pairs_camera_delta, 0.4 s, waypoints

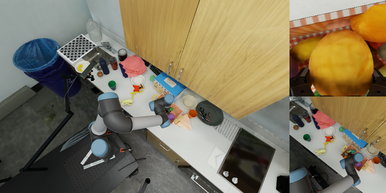R 186 119 1280, 0 36 93, -53 -79 31, 63. Camera 1272, 0 -46 -89

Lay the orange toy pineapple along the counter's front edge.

position x=+3 y=-42 z=-79 rotation rx=+0.3 ry=+0.4 rz=-0.1 grip=-40
